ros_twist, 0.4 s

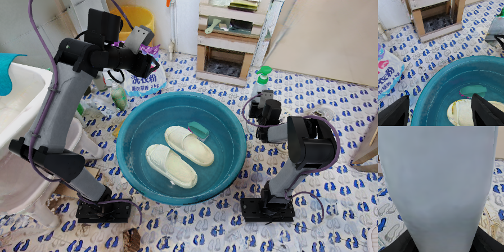R 442 -331 142, 95 -6 -29, -6 -100 0, 40. L 353 119 433, 63 -52 -58, -63 -77 1, 56. Camera -193 2 855, 57 -2 -82, -1 -100 1

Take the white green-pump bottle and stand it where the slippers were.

right_twist: {linear: {x: -0.016, y: -0.065, z: -0.092}, angular: {x: 0.01, y: 0.01, z: -0.11}}
right_gripper: {position: 0.000}
left_twist: {linear: {x: 0.000, y: 0.000, z: 0.000}, angular: {x: 0.00, y: 0.00, z: 0.00}}
left_gripper: {position: 0.056}
